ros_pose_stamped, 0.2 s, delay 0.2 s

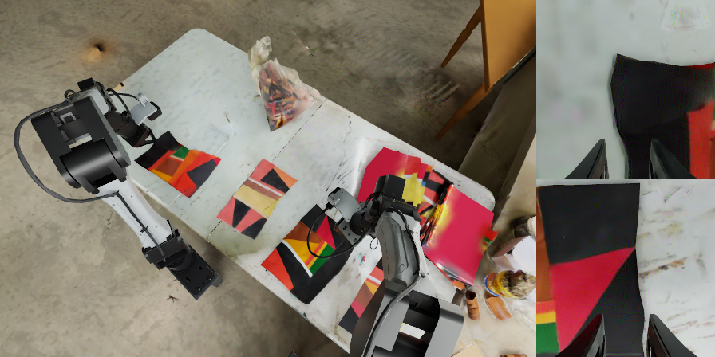R 355 -29 34, -2 34 -94, 100 -8 -4, 29. L 176 579 48, 38 1 -92, 3 -100 0, 29. Camera 63 -25 787, 31 29 -90, 68 -74 0
right_pose: {position: {x: 0.3550, y: -0.0293, z: 0.0345}, orientation: {x: -0.725, y: -0.667, z: -0.109, w: 0.131}}
right_gripper: {position: 0.0289}
left_pose: {position: {x: 0.1756, y: 0.5793, z: 0.0482}, orientation: {x: -0.981, y: -0.014, z: -0.194, w: 0.003}}
left_gripper: {position: 0.0287}

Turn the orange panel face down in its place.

right_pose: {position: {x: 0.3602, y: -0.0190, z: 0.0361}, orientation: {x: -0.717, y: -0.671, z: -0.125, w: 0.141}}
right_gripper: {position: 0.0299}
left_pose: {position: {x: 0.1725, y: 0.5790, z: 0.0418}, orientation: {x: -0.982, y: -0.021, z: -0.190, w: -0.004}}
left_gripper: {position: 0.0292}
